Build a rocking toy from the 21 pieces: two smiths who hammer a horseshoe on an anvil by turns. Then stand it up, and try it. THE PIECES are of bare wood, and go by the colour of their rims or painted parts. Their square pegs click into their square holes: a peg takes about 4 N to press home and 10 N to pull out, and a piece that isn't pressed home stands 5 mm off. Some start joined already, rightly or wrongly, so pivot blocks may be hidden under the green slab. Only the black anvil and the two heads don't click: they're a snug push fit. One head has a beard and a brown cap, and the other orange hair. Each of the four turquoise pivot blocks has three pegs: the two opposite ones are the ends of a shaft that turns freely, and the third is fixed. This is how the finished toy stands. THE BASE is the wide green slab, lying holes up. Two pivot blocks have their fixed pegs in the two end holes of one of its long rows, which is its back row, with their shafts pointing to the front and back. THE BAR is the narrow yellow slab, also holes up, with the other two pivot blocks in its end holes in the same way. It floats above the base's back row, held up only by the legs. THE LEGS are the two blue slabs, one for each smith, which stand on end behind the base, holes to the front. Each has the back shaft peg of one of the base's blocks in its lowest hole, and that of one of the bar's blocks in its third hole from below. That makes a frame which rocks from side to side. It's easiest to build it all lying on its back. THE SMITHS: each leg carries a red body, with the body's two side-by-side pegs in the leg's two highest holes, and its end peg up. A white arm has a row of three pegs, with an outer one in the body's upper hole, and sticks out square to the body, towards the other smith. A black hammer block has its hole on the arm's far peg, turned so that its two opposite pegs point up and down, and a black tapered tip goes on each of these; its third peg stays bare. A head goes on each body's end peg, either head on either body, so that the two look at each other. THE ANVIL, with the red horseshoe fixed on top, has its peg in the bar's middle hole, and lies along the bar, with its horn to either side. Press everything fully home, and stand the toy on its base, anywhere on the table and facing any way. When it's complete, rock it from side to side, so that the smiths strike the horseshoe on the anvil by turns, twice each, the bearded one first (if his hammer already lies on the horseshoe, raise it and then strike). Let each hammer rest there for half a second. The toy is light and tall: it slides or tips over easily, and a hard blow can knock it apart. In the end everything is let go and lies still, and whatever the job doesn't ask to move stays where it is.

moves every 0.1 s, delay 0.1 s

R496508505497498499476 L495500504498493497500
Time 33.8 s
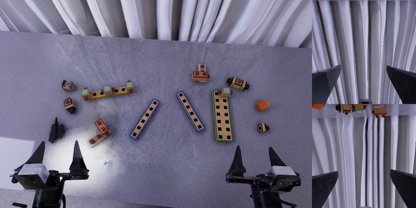C565 R562623273505510599400498505084 L430614273497505600400495498085

R492515510494495498476 L490500509496485495500
R490517512494494498486 L484498510497479493500
R489513513494494498500 L482496509499477493500
R493505508498496499500 L487495505501485495500
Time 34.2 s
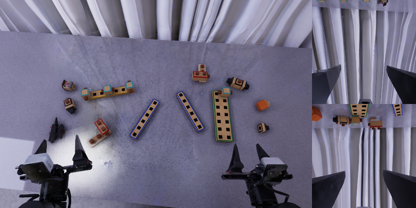C565 R559631277499523597400500499060 L427618277479515597402499479085

R497497503 L492493501503493497500
R499495501 L497493500503498498500
R500497501 L498496500
R500498501 L499496500
